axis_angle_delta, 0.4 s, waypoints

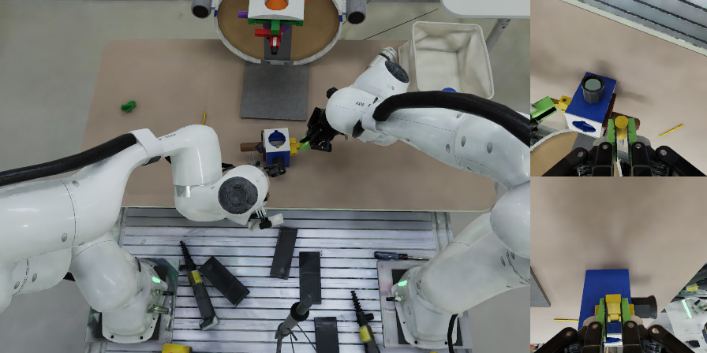R 352 -70 91, -6 50 -86, -99 -11 1, 15. L 233 59 138, 51 -7 -86, -27 93 -24, 13. Camera -245 18 1165, 42 2 -91, 2 -100 -1

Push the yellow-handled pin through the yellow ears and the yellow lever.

right position: 0.0 0.0 0.0; gripper: 0.0
left position: 0.5 -8.9 -3.6; rotation: -0.07 -0.17 -0.98 9.6; gripper: 0.0
